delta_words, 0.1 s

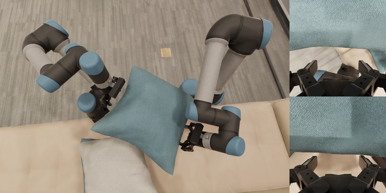R 200 854 50, -56 80 20, 44 8 89, 85. L -158 760 236, 12 98 -16, -44 -9 -89, 85. Camera 1534, 0 95 30, 100 0 0

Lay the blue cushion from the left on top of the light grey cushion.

R left 3 up 5 near 10 ccw 2 tipleft 2 open 1 L left 1 up 8 near 24 ccw 2 open 1
